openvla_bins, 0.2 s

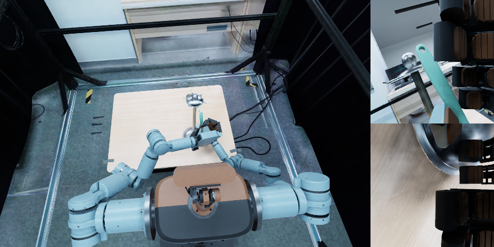R 103 72 1365, 7 29 95, 12 95 -30, 14, tips -72 -81 100, -70 -101 105, -49 -116 107, -14 -82 62, 5 -92 53. L 87 -4 1035, -30 -84 45, 95 -27 13, 10, tips -72 84 98, -70 109 105, -43 106 97, -12 82 61, 8 91 52. Camera 1238, -2 -50 -87

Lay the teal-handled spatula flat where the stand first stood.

128 128 128 128 128 128 29 128 128 128 128 128 128 128 128 128 128 128 128 128 128 128 123 131 129 125 129 127 15 128 128 128 128 128 128 128 128 128 128 128 128 128 128 128
